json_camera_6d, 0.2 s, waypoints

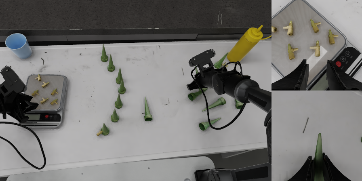R 244 -53 770, -5 -14 99, 90 -44 -2, 12. L -343 40 659, 32 4 95, 69 67 -27, 26. Camera 718, 9 -44 -89
{"right": {"position": [0.244, -0.053, 0.770], "rotation": [-0.441, -0.885, -0.148, 0.896, -0.443, -0.019], "gripper": 0.012}, "left": {"position": [-0.343, 0.040, 0.659], "rotation": [0.648, -0.739, -0.186, 0.690, 0.673, -0.267], "gripper": 0.026}}

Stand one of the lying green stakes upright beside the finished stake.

{"right": {"position": [0.257, -0.099, 0.760], "rotation": [-0.290, -0.874, -0.390, 0.955, -0.290, -0.059], "gripper": 0.000}, "left": {"position": [-0.343, 0.040, 0.659], "rotation": [0.648, -0.739, -0.186, 0.690, 0.672, -0.268], "gripper": 0.025}}
